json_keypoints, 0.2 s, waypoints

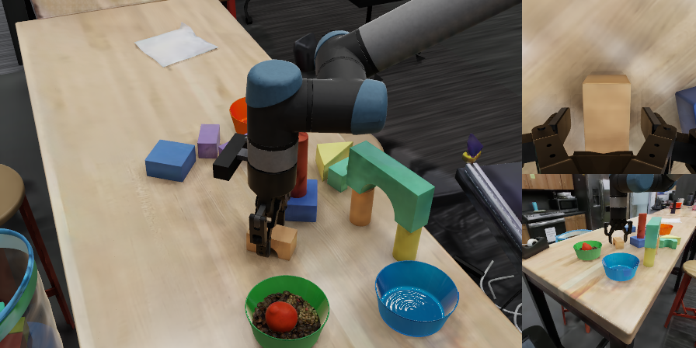R 581 -2 31, 0 0 -100, -51 -86 0, 64. Camera 740 744 729, -15 -79 -60, -98 19 0
{"arm": {"points": [580.2, -1.6, 151.0, 602.2, 34.2, 31.1, 559.3, -37.6, 30.9]}}

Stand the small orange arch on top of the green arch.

{"arm": {"points": [579.3, -2.5, 146.1, 599.9, 31.8, 26.2, 558.9, -36.7, 26.1]}}
